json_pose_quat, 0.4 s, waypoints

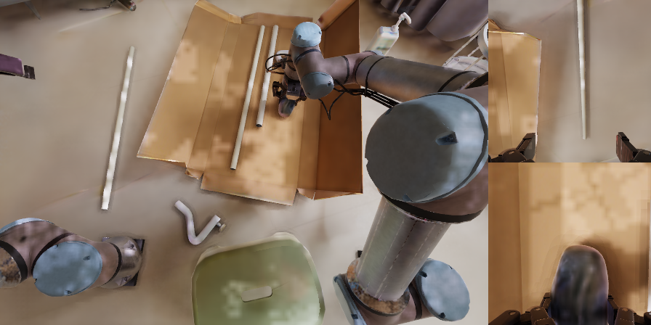R 616 -136 33, 5 -1 -100, 14 99 0, 59. L 371 488 431, 50 2 -86, -1 100 1, 88. Camera 76 1 756, 35 4 -94, 5 -100 -2
{"right": {"position": [0.616, -0.136, 0.033], "rotation": [0.026, 0.073, 0.997, -0.002], "gripper": 0.059}, "left": {"position": [0.371, 0.488, 0.431], "rotation": [0.261, -0.003, 0.965, 0.008], "gripper": 0.088}}

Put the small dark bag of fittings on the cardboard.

{"right": {"position": [0.615, -0.136, 0.034], "rotation": [0.027, 0.070, 0.997, -0.001], "gripper": 0.087}}
